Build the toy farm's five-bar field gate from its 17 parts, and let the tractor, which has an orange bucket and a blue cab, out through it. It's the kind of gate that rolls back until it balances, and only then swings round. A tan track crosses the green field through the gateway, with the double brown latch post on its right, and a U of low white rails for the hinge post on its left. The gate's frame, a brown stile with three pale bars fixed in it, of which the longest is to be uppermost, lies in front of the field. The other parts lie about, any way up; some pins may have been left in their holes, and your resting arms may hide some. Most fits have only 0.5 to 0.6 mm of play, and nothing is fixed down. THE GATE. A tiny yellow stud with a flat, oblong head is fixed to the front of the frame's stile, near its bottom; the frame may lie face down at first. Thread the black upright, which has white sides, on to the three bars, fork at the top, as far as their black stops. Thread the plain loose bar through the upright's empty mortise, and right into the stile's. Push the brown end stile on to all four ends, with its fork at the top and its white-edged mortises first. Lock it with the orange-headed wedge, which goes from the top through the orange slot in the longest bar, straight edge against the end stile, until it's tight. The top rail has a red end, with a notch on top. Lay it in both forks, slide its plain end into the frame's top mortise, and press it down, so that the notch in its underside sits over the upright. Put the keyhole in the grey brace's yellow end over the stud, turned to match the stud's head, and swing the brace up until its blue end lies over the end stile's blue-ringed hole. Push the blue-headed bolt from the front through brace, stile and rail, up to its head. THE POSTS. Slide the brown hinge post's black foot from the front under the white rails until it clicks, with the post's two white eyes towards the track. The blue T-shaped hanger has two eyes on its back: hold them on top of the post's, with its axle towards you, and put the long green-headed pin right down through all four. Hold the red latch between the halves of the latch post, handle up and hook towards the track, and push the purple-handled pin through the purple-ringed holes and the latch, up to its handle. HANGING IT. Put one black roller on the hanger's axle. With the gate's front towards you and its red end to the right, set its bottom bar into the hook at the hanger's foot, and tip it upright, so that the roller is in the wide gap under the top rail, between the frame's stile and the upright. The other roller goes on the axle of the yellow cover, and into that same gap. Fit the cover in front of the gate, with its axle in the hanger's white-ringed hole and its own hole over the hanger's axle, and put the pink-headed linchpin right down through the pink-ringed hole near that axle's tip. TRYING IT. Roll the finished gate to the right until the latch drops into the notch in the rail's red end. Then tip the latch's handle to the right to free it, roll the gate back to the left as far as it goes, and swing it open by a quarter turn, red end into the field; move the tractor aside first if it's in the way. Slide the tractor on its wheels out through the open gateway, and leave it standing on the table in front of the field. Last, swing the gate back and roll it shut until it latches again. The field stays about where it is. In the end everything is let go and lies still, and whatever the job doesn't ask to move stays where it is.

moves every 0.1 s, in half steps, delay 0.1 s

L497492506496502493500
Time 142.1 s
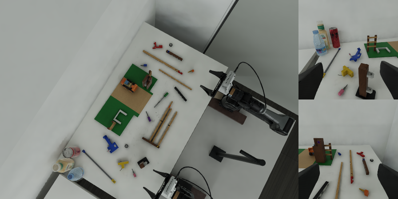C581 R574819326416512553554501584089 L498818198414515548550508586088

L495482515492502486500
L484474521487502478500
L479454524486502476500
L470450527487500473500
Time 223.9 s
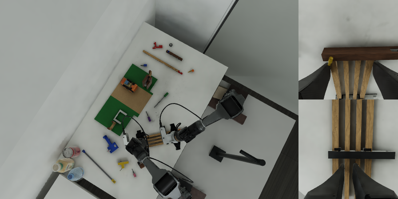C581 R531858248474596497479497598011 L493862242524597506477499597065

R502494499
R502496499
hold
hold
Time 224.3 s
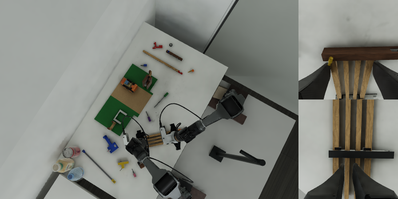C581 R532858248474597498478497598011 L493862242524597506477499597065

hold
R490492518499504498525
R477486537500508500525
R466484560500512500513
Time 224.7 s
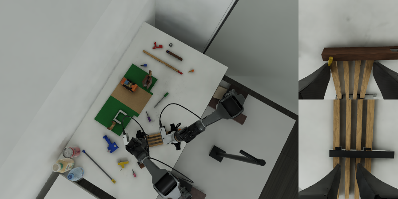C581 R531857249475597497478497598029 L493862242524597506477499597065

R459486580502516499500
R465490574502514499500
R467492575502514499500
R468494577501514497500
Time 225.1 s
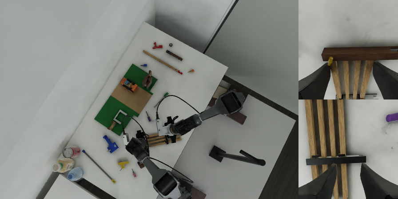C581 R526855259475597500485497599036 L493862242524597506477499597065

R469494581499514498500
R471494584499516498500
R475494587502516499500
R477494590502516499500
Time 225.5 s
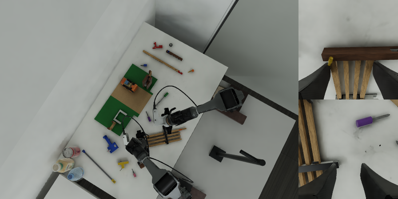C581 R521854272476597501493497600036 L493862242524597506477499597065

R484496563500512500500
R487496565500512500500
R489494572500514500500
R486494587499516498500
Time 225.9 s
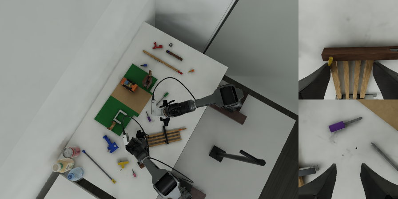C581 R518853282476597504500496600036 L493862242524597506477499597065

R490496566499512498500
R495496566499512498500
R496498572499512498500
R496498588500516500500
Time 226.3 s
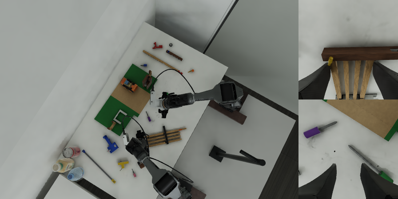C581 R516852293477597505506496600036 L493862242524597506477499597065

R499498593500516500500
R502498594500516500500
R505496588499516498500
R508496588497516499500
